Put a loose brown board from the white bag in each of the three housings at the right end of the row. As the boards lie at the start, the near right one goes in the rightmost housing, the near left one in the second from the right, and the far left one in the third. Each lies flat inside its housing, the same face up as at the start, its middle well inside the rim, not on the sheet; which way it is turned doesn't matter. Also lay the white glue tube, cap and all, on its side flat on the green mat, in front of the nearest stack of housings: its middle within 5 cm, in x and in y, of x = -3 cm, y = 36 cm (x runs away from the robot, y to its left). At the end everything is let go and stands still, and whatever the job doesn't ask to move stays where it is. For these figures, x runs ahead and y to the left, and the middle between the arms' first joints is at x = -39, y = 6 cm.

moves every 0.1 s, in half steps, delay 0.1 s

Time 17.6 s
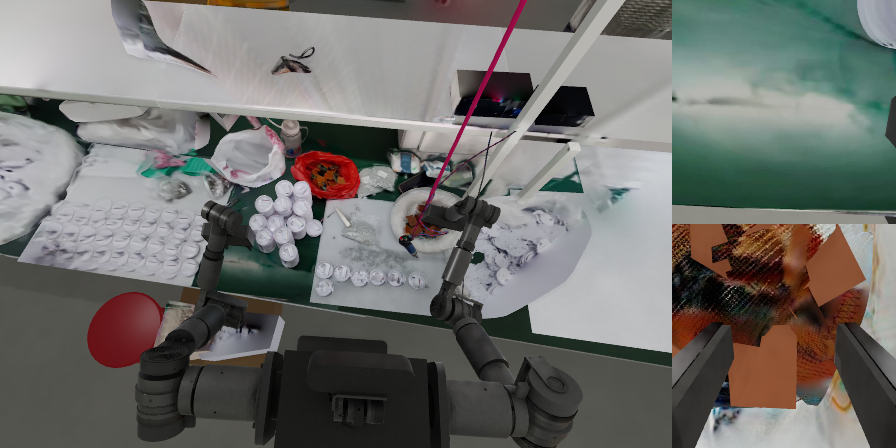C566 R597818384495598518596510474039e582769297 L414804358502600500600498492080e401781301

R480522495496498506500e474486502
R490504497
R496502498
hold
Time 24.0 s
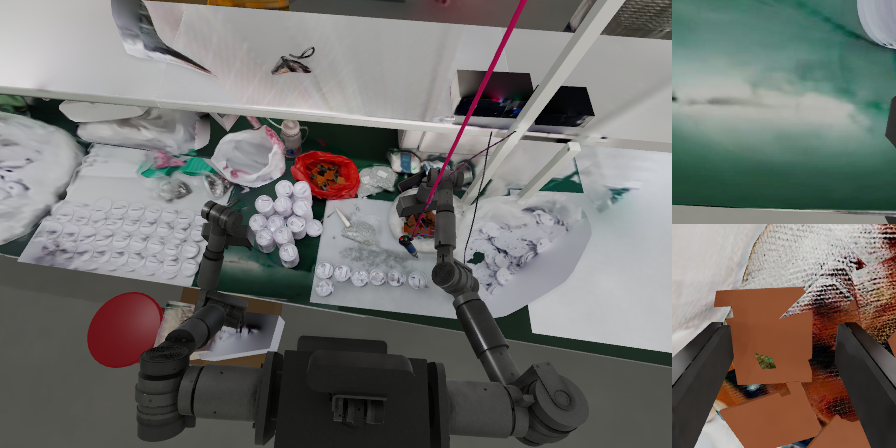C566 R577819394501600499597500525039e580742314 L414804358502600500600498492080e401781301

hold
hold
hold
hold
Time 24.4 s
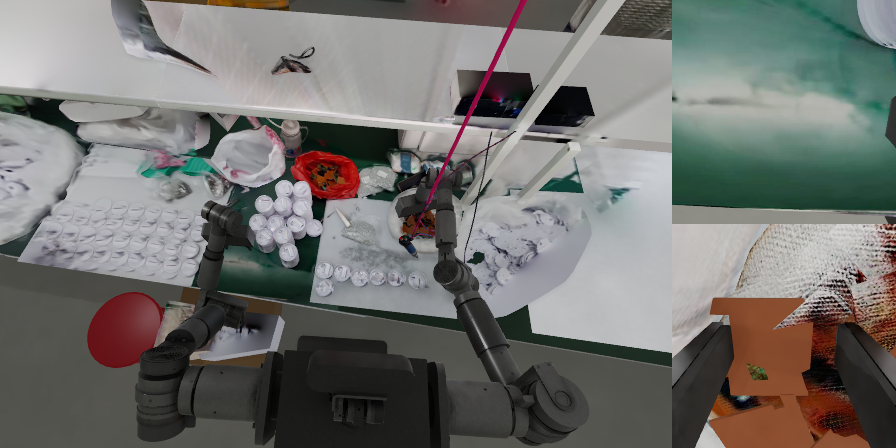C566 R577819395500600500596500527039e581741315 L414804358502600500600498492080e401781301

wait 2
R496496498e498498500
R488486495498502500500e492496501
R488482495e492494501
R494488498e496498500
hold
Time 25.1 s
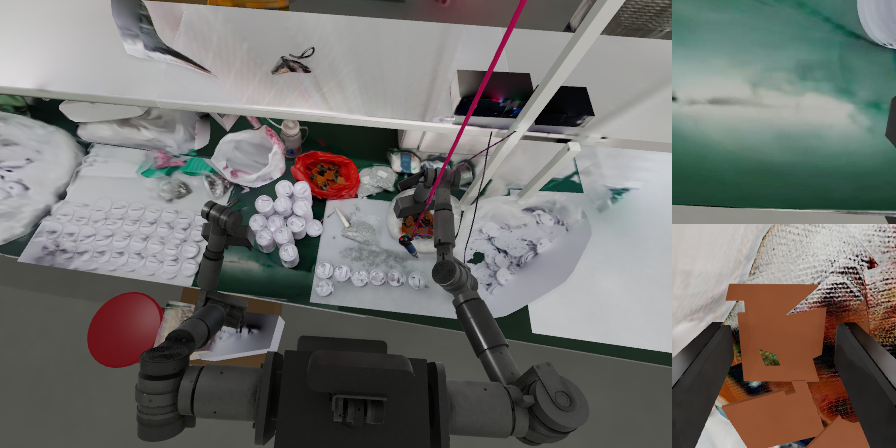C566 R575818393500600498596501527039e580741315 L414804358502600500600498492080e401781301

hold
hold
hold
R504500500500504500500e500504498
R514502499502514500500e493514490
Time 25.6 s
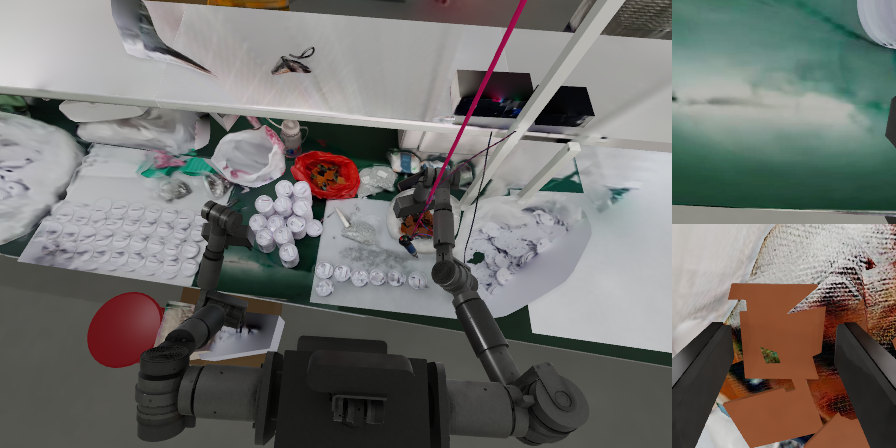C566 R575817393500600499597501526039e579742314 L414804358502600500600498492080e401781301

R528500494506526500500e483530481
R537500486508536499500e474542470
R541500479508540497500e472546466
R540496471508542499500e471546462
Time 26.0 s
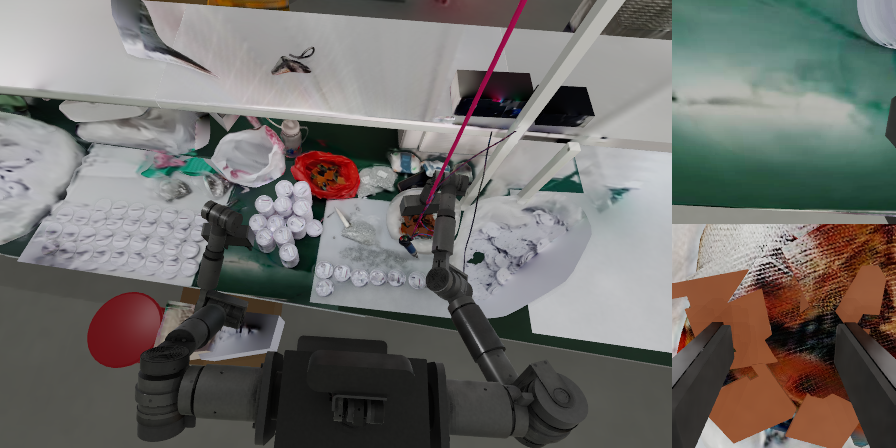C566 R581816392501600503600499505039e576747310 L414804358502600500600498492080e401781301

R538490467510540499500e469544460
R534488468510536499500e471538462
R522492471508528501500e478530467
R513496481504516502500e487518479
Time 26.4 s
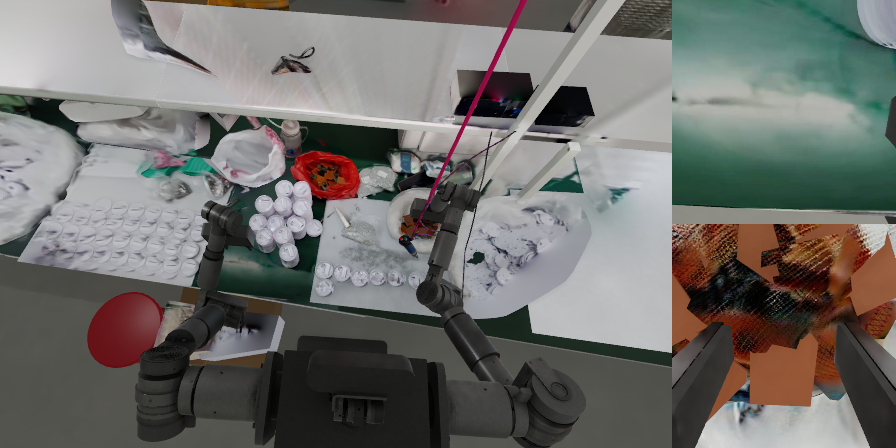C566 R590813385503599510597500474039e570755303 L414804358502600500600498492080e401781301

R503500492e495508492
hold
hold
hold
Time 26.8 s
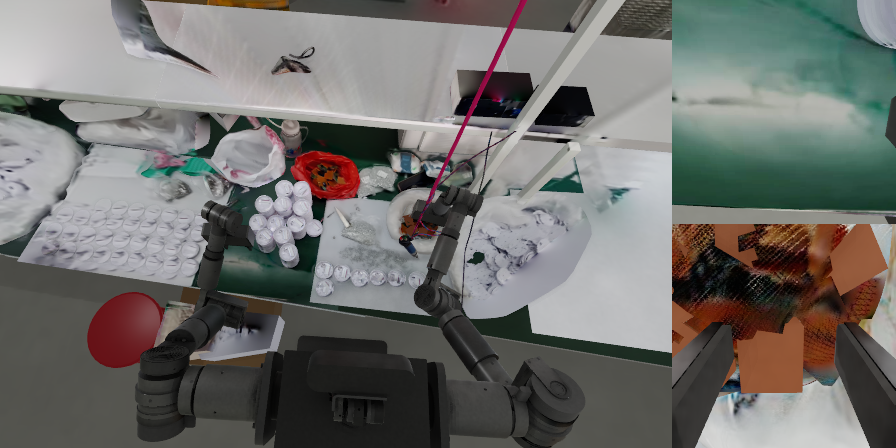C566 R590813384503599511596500472039e569757301 L414804358502600500600498492080e401781301

hold
R504506500
R506514500
R506516500
R504510500e530526496
R506506498e538532496
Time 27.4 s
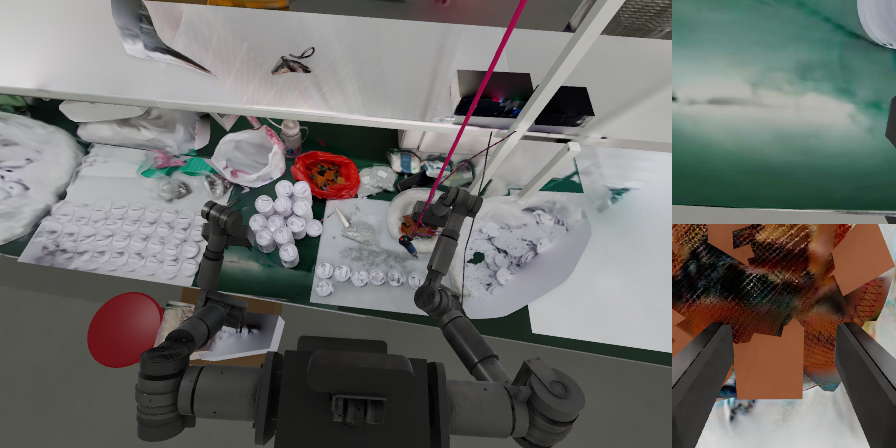C566 R589815385501599511596502472039e571758301 L414804358502600500600498492080e401781301

R522512495
R514512497
R508506499
R508502499e528518498
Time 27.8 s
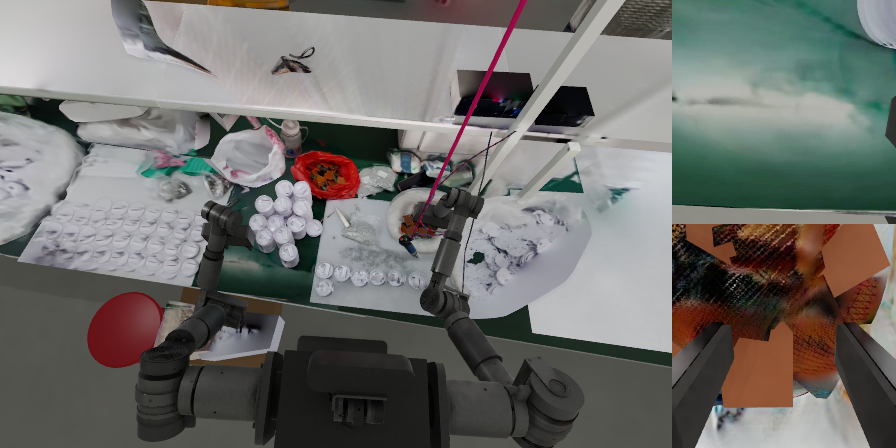C566 R592817384503599511596500472039e575762301 L414804358502600500600498492080e401781301

R508502499e534522498
R520502499
R514500499
R508500499
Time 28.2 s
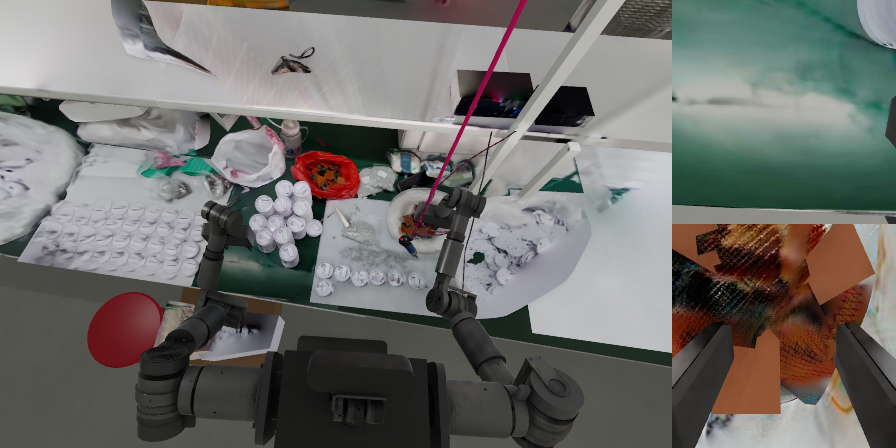C566 R594817384503599511596500472039e580764301 L414804358502600500600498492080e401781301

R506502500e524512498
R504500500e528514498
R512502499
R508502499
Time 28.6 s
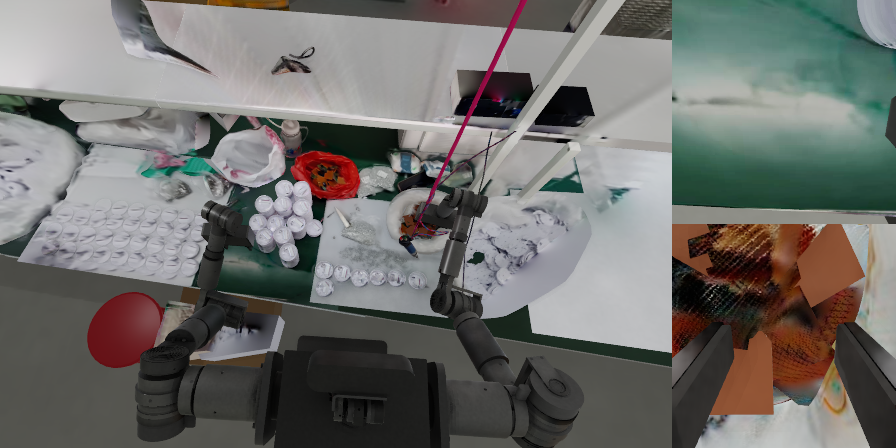C566 R595817384502599511596501472039e583766301 L414804358502600500600498492080e401781301

R506500500
R506500500
R506500500e522510499
R506500500e524510498
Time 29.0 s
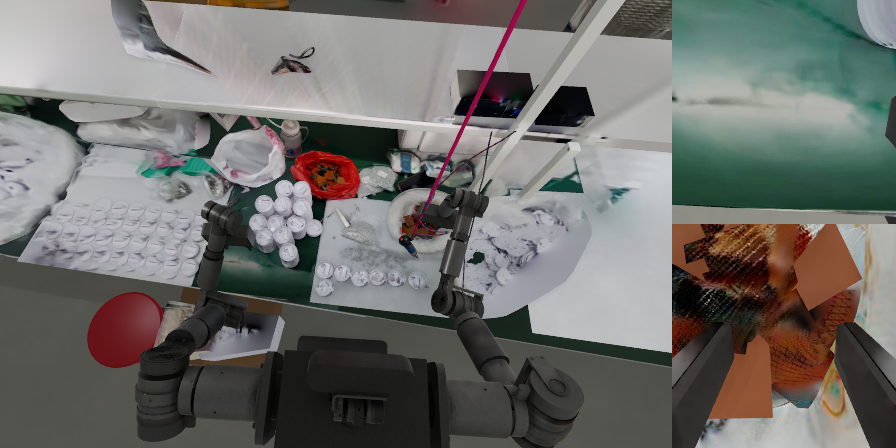C566 R595817384502599511596501472039e584766301 L414804358502600500600498492080e401781301

R512500499
R508500499
R506500500
R506500500
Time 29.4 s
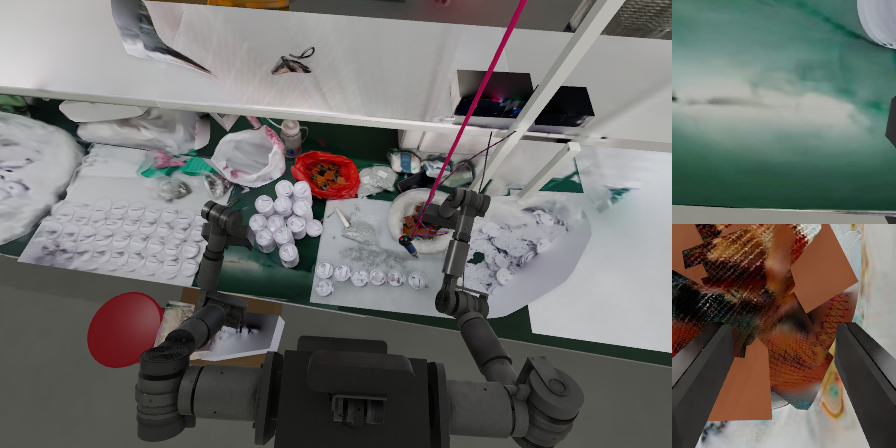C566 R596817384502599511596501472039e587767301 L414804358502600500600498492080e401781301

Re516506499
Re516506499
R506502500
R502500500
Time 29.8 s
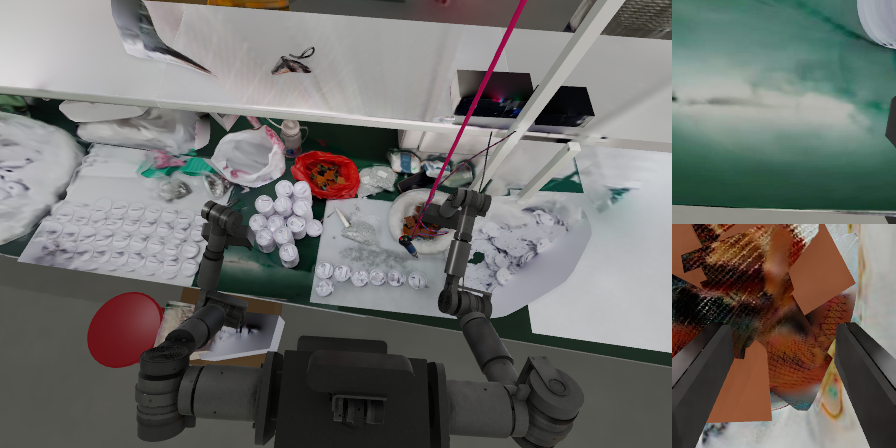C566 R597817384503599511596501472039e588767301 L414804358502600500600498492080e401781301

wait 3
R486500499502496500500e482502493
R460496499506492498500e447502481
R448496495506490498500e438502478
R466498496504494500500e467502486
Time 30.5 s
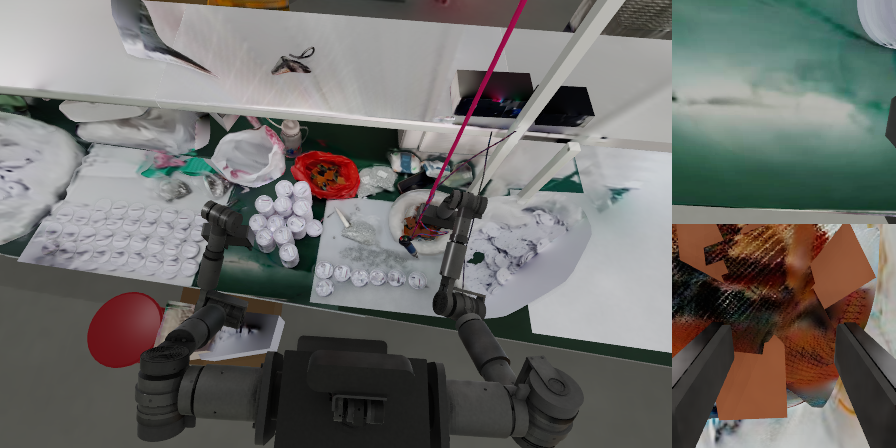C566 R594817384504599513597499475039e584768299 L414804358502600500600498492080e401781301

R488500499
hold
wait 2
R502504502498498500500e500496504
R505512508496498502500e501488510
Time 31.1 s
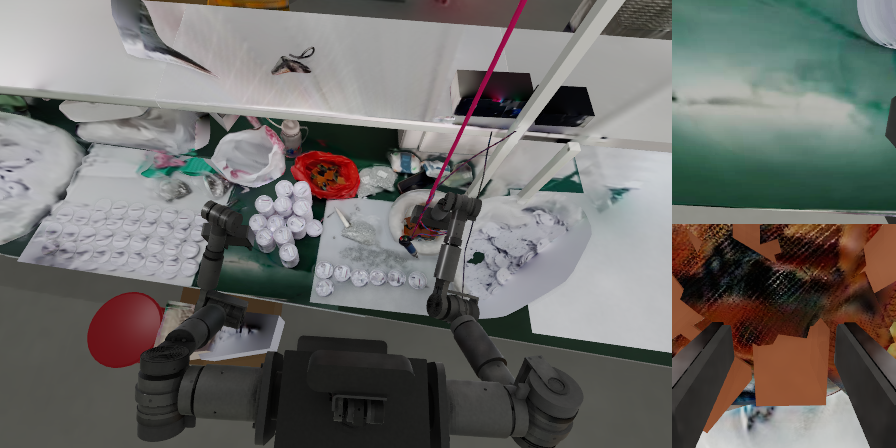C566 R590817383504599514597500477039e580767298 L414804358502600500600498492080e401781301

R503512510e501488512
R500504504e500494506
hold
hold
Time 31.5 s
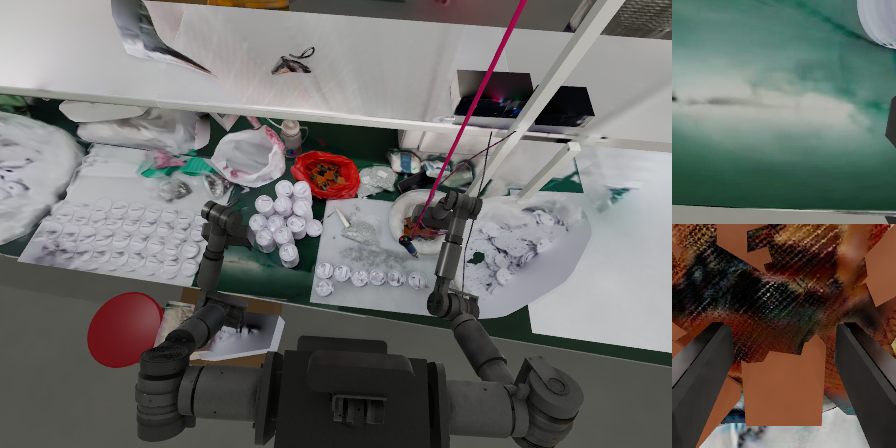C566 R591819384503599513597500477039e581766299 L414804358502600500600498492080e401781301

hold
hold
R500504500e502498502
R498510500e502500502
R498512500e502500500
R500508500e500498502
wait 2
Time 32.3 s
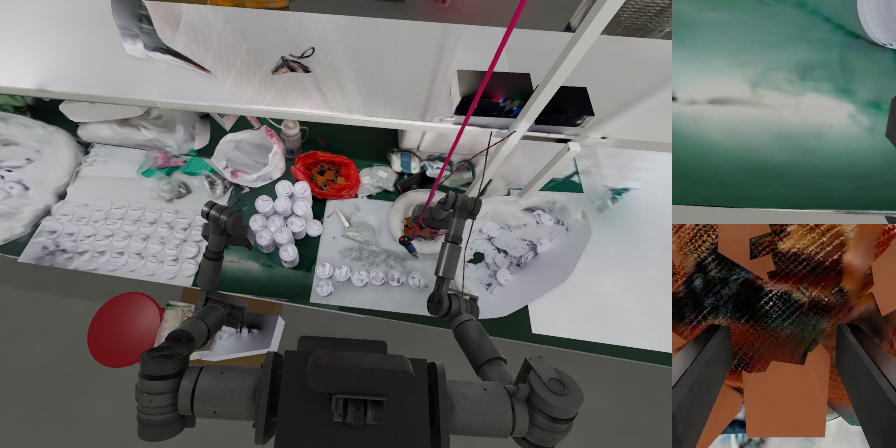C566 R591820385503599513597500477039e581767299 L414804358502600500600498492080e401781301

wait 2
R500502498498500500500e500498502
R498502494e500500500
R498502494e498502498
R500504496e500500500
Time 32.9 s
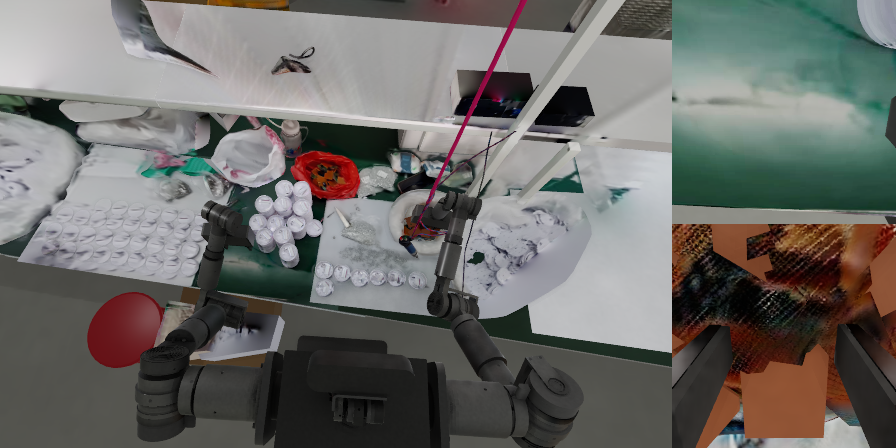C566 R591820385503599513597500477039e581767299 L414804358502600500600498492080e401781301

hold
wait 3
R498502496e500498502
R497504492496500500500e500498500
R497504490e500498502
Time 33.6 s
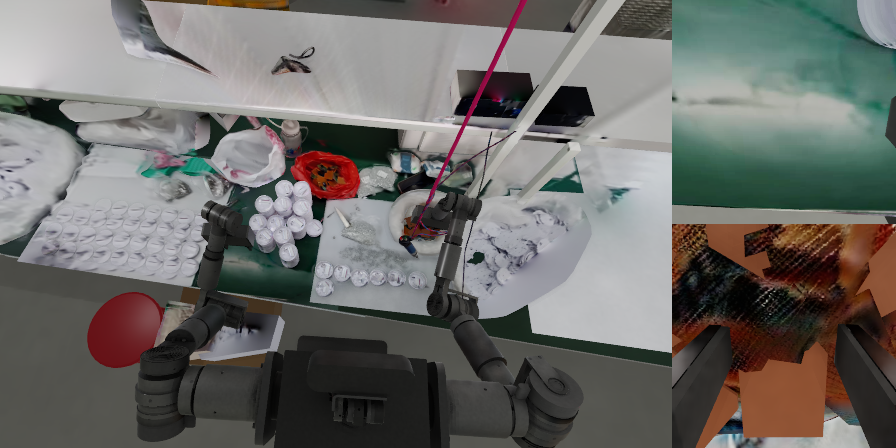C566 R591820384503599513597500477039e580767299 L414804358502600500600498492080e401781301

R498502494e500500500
R500504496
hold
hold
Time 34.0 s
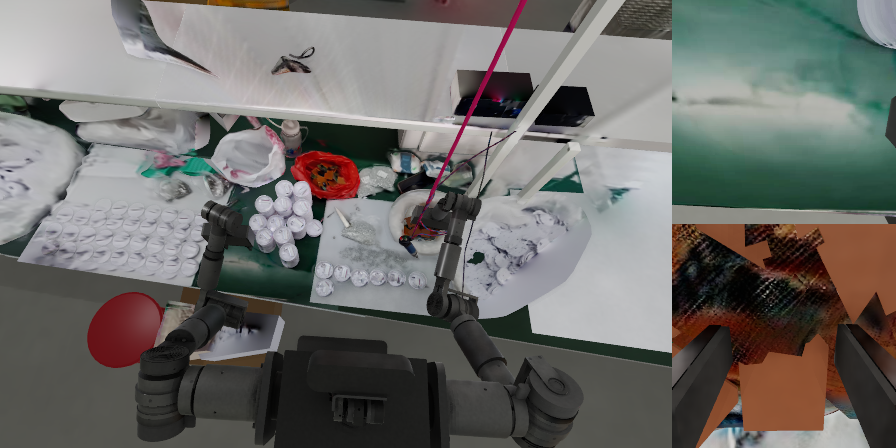C566 R591820384503599512597500477039e580767299 L414804358502600500600498492080e401781301

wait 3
R498502498
hold
R500502498
R500502498
R500504496
R498502496
hold
hold
R500502498498500500485
R500504498498500500485
R500502498500500500493
R500502498500500500493
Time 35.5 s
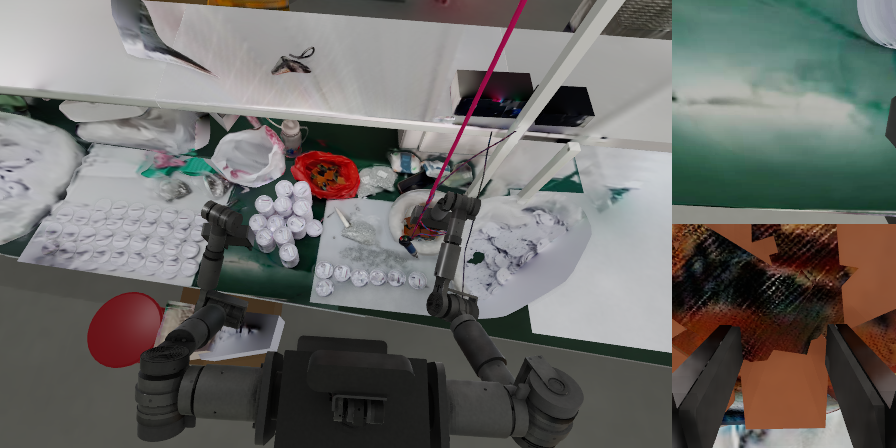C566 R590820383503599512597500477031e580767299 L414804358502600500600498492080e401781301

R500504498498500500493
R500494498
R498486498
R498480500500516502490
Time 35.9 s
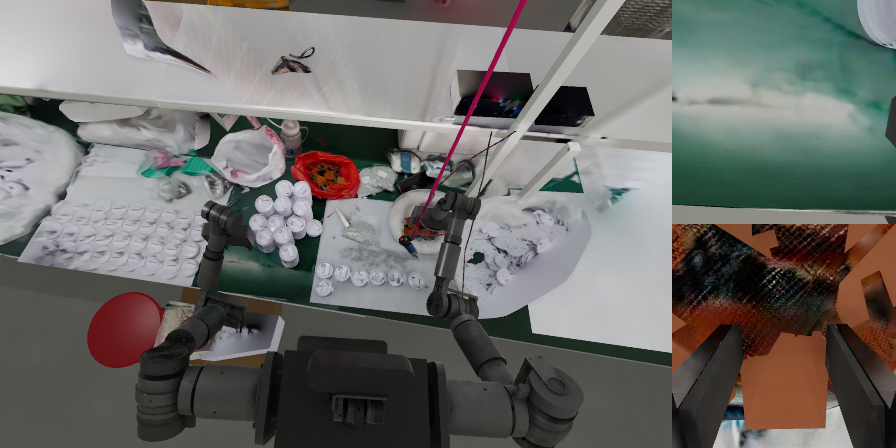C566 R590820383503599511597500477031e580767299 L414804358502600500600498492080e401781301

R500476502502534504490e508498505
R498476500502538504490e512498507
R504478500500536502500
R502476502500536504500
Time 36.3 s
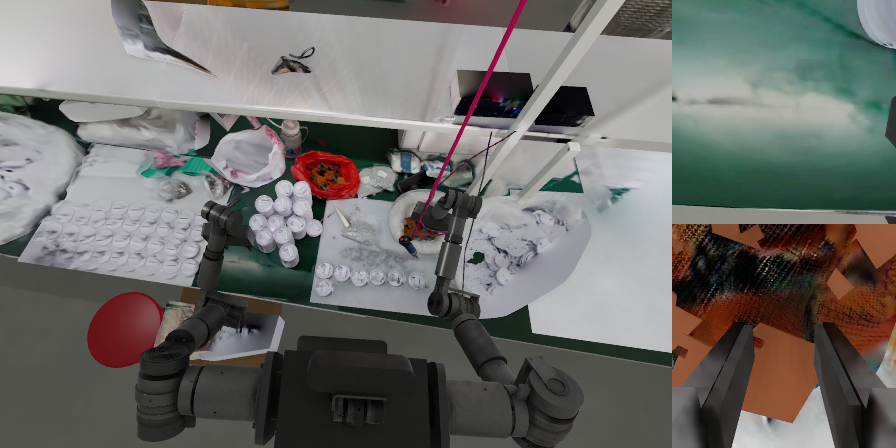C566 R590816382503599510589502455022e581766299 L414804358502600500600498492080e401781301

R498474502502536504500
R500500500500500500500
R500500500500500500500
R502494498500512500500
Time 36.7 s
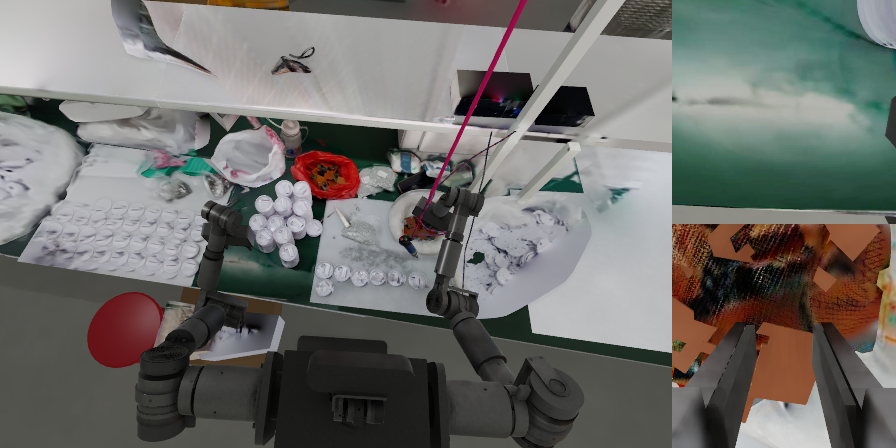C566 R590813382503599510582504442021e580765300 L414804358502600500600498492080e401781301

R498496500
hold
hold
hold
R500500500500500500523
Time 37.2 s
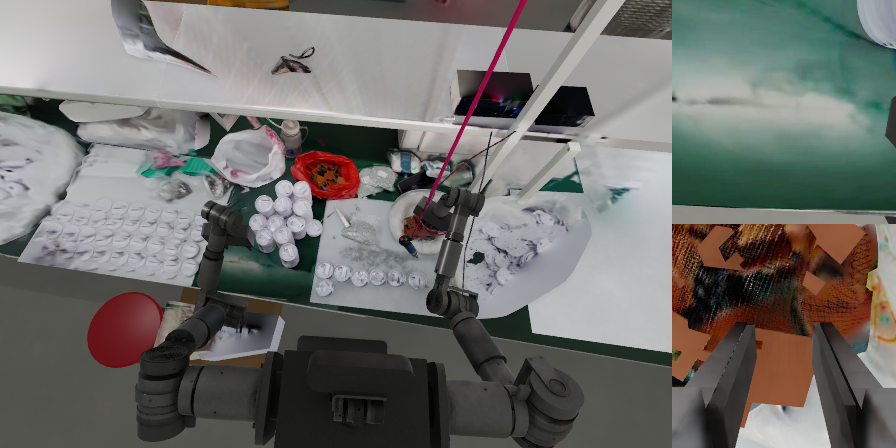C566 R591813382504599511580503440021e580765300 L414804358502600500600498492080e401781301

R500500500500500500523
R500500500500500500506
hold
hold
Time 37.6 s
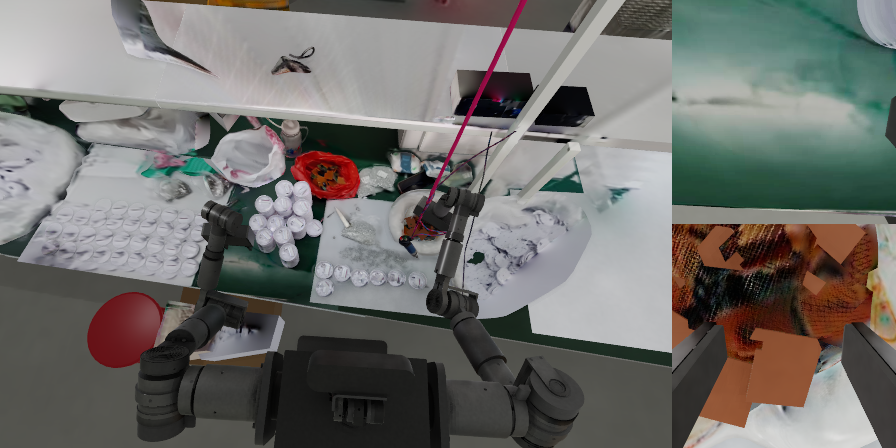C566 R591813382504599511580503440044e579765300 L414804358502600500600498492080e401781301

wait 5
R492512493499512508500e500504496
R478532477495536520500e495512486
R476536471493540520500e493514484
R487520485495518510500e497508492
R498506496
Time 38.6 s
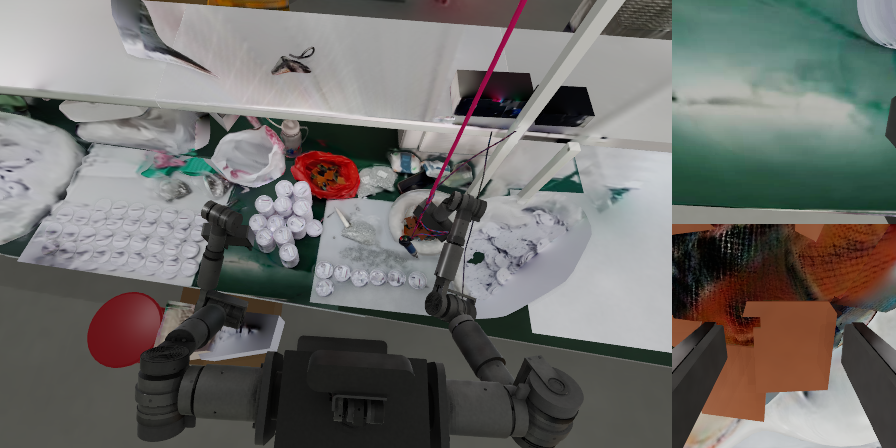C566 R588817379495600508565509424044e579766299 L414804358502600500600498492080e401781301

R502500500
hold
hold
R500506500e498502496
R502516498e498506494
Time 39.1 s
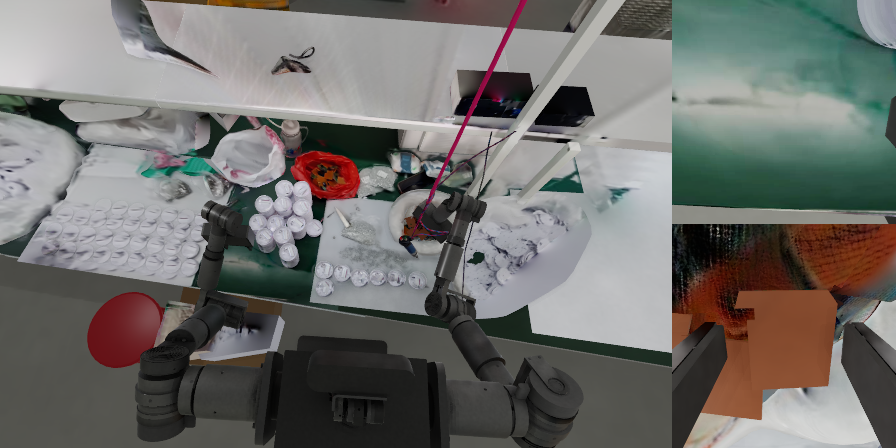C566 R587818378494600507564509424044e579766298 L414804358502600500600498492080e401781301

R502518498e500506494
R500512498e500504496
hold
hold
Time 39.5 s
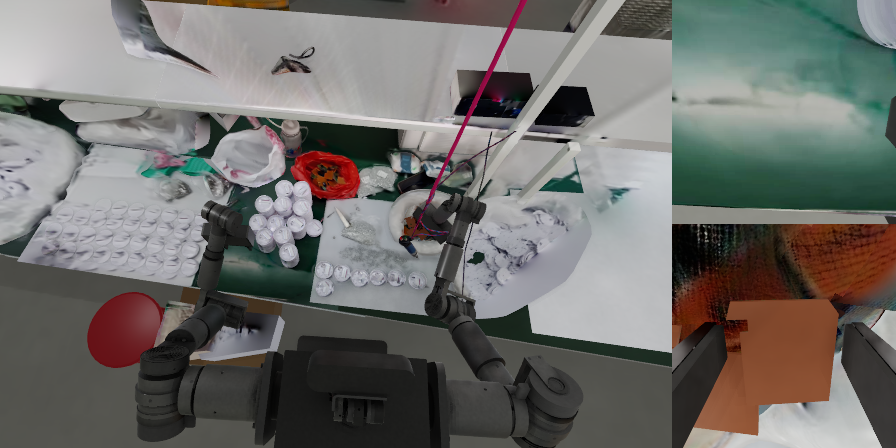C566 R587820378494600507564510424044e579767298 L414804358502600500600498492080e401781301

hold
hold
R502500500500500500480
R502500500500500500480
R500500500500500500492
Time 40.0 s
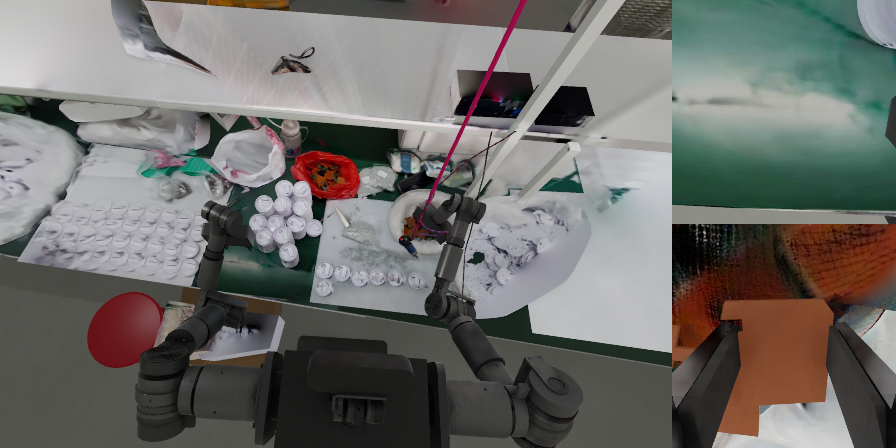C566 R587820378494600507564510424031e579767298 L414804358502600500600498492080e401781301

R500500500500500500493
R500500500500500500493
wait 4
R500492500
R500484500
R500478502
R500474502500502500490e520504507
R500472502e524504506
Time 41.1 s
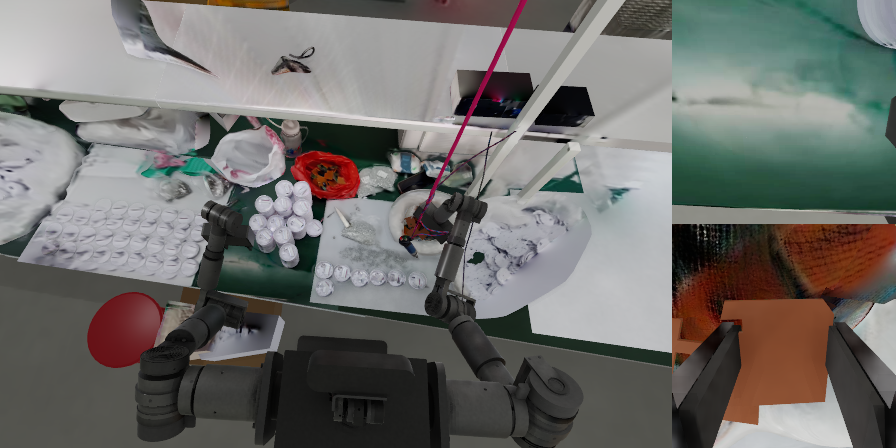C566 R585817378492599507564510424031e580766299 L414804358502600500600498492080e401781301

R506476502502504498504
R504476502
R500474500500504500490
R500484502e516498507
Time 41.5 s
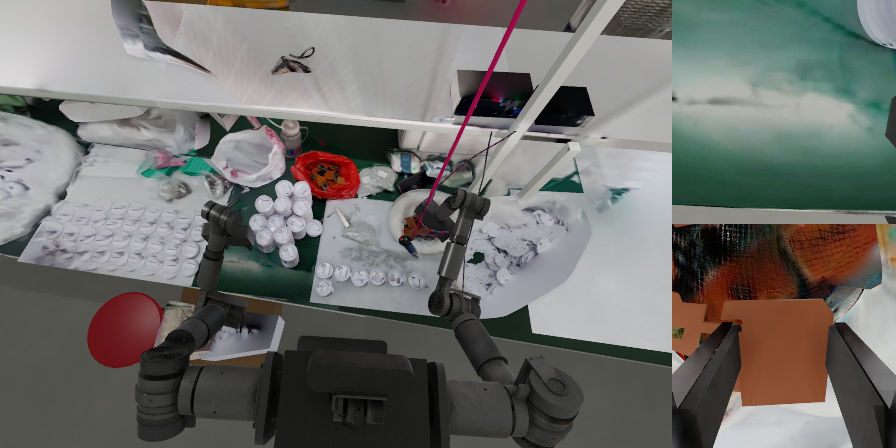C566 R588812378494600507561509422031e582766300 L414804358502600500600498492080e401781301

R500494502500500500504e516502503
R508500499
R502500500500500500490
hold
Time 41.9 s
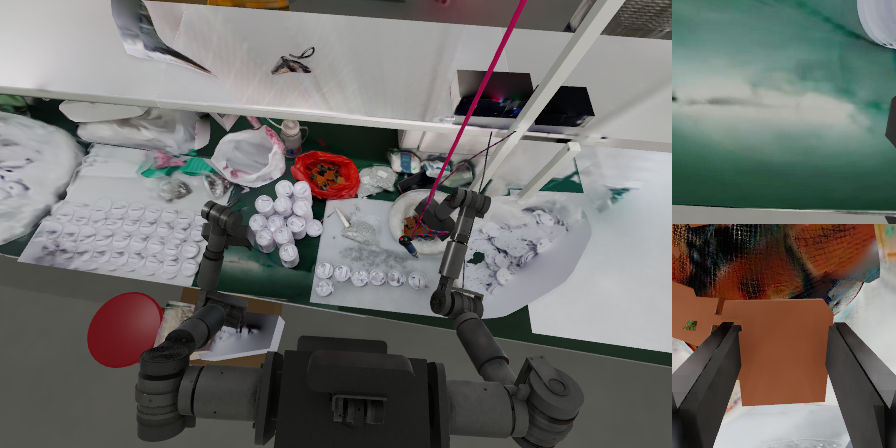C566 R587811378494600507561510422031e583766300 L414804358502600500600498492080e401781301

R500500502500502500504
R516498473495522508500e504508494
R549494419484562527490e511524479
R558494410482570529490e513526477
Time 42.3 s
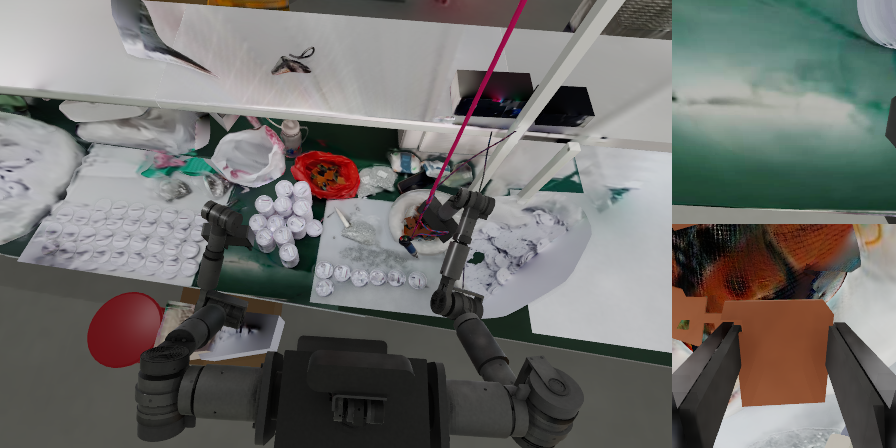C566 R589809373489599505549510414031e583767300 L414804358502600500600498492080e401781301

R533502454491534513504e507514488
R507502490498506502500
R500500498500500500490
R500500500
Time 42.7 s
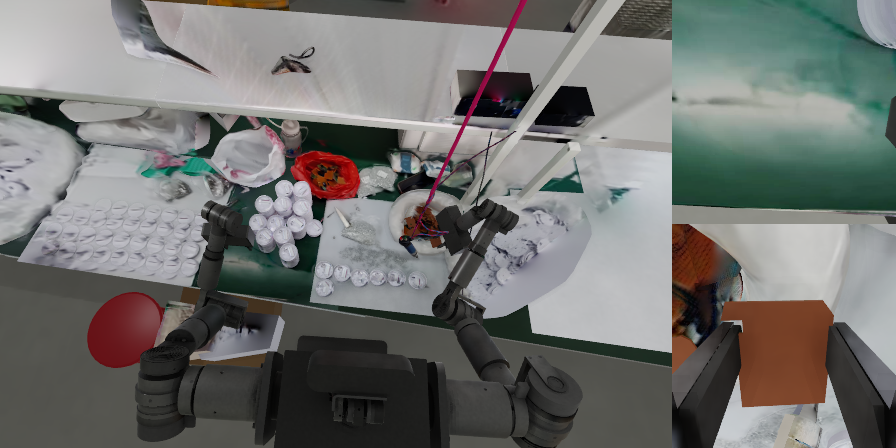C566 R596809364481598502527508404031e585770297 L414804358502600500600498492080e401781301

R498502500500500500504
R497506484496506500500e497508490
R494518442490518501490e494530466
R487530397484530499490e486552437
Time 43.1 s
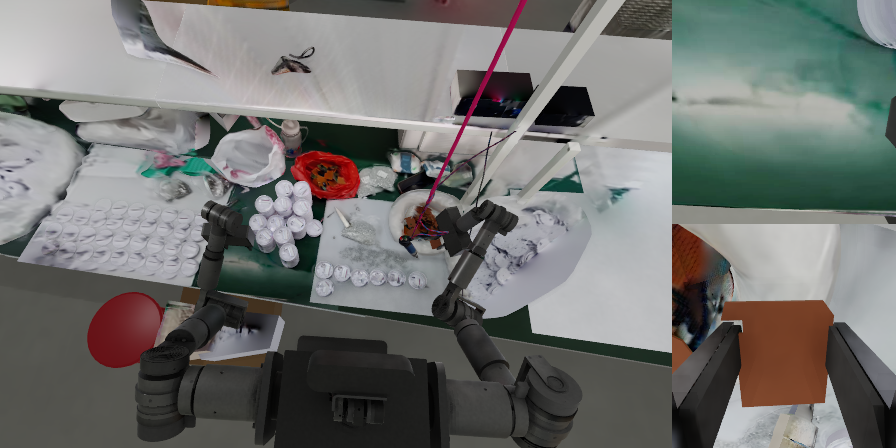C566 R596810361481598501523505403031e585772295 L414804358502600500600498492080e401781301

R482534371482536497504e483560417
R480526377484532497500e483554419
R484518411488520497490e488534443
R492510464494506498490e494514476
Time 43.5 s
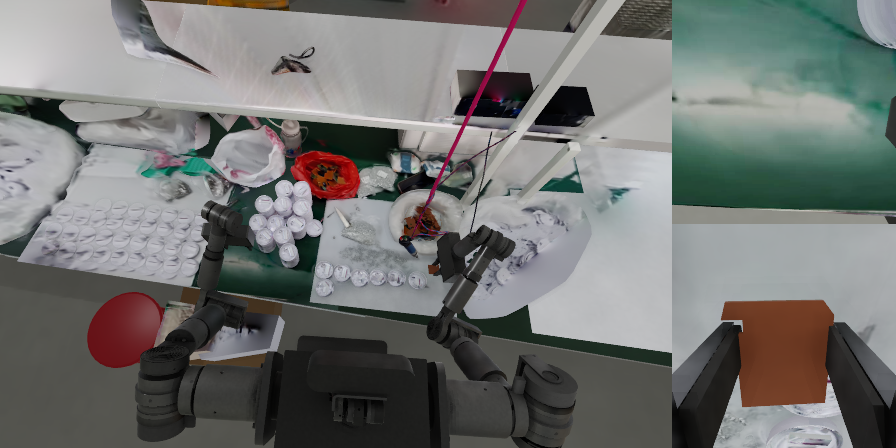C566 R592815336482598493499492400031e582782281 L414804358502600500600498492080e401781301

R497506492498500500504
hold
R500500500500500500490
hold
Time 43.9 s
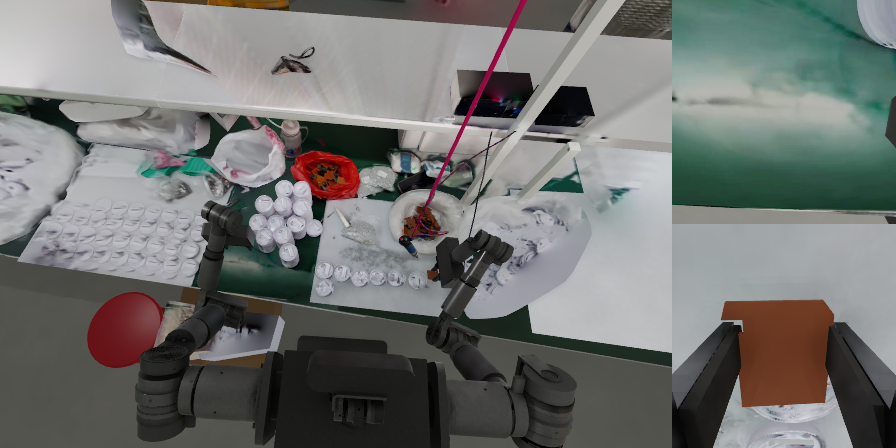C566 R592816335482598492499492400031e580783277 L414804358502600500600498492080e401781301

R475506492507490490504e470508472
R430506476524472472500e418516417
R412496472526468474490e410512404
R445494482511482491490e453502449
